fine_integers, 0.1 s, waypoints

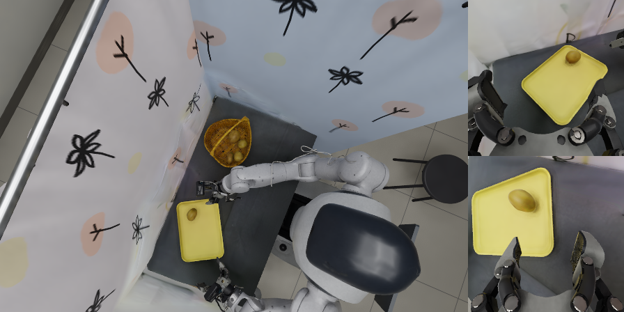R 485 74 99, 46 55 -70, 42 -83 -37, 76. L 352 354 209, 93 -24 -29, -26 -97 -1, 121. Camera 393 -28 1371, 4 -10 -99, -92 -40 0
48490,7403,9891,-24731,-4133,-8023,7619,35233,35361,20943,23897,-3265,17803,12060

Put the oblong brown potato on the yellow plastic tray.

46897,996,12021,-24923,-4044,-8105,7536,35233,35361,20943,23897,-3265,17803,12060
